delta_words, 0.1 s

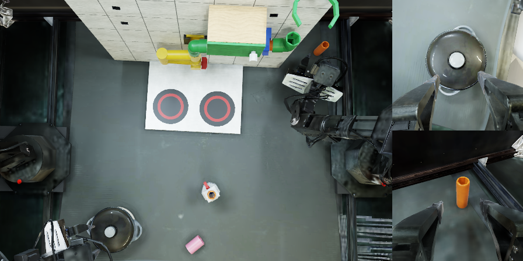R 329 883 277, 34 34 88, 93 -1 -36, 47. L -261 815 -194, 48 87 12, 26 0 -97, 52. Camera 949, -1 100 9, 100 1 0

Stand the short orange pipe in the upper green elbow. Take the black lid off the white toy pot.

R right 6 down 1 away 3 cw 1 open 1 L right 3 down 10 away 2 tipaway 1 open 1
